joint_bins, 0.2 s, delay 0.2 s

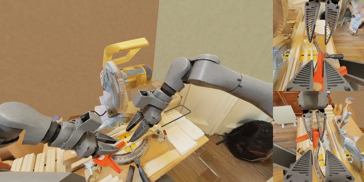R joints -12 -48 -60 -134 27 -56 65, 174 68 214, -19 56 -81, 93 35 2, 46. L joints 119 57 -47 -161 -46 63 -39, 138 135 183, 31 -56 -77, -87 -48 1, 31. Base. Camera -123 32 636, 83 3 -55, 3 -100 0

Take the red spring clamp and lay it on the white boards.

129 132 115 128 131 129 114 100 128 128 128 128 128 128 128 0 128 128 128
